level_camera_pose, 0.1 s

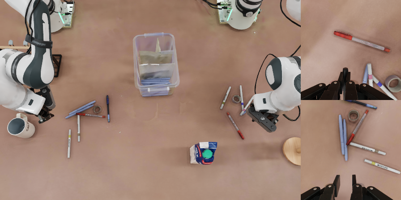R -444 914 284, 10 99 5, 43 0 -90, 26. L 459 991 279, -2 100 -2, -69 0 73, 8. Camera 1059, -2 94 35, 100 2 0
R389728321510599505543500410026 L615748320498600498431500573008

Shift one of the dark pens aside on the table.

R392728322512599507547501412026 L619749316500600500433500574000
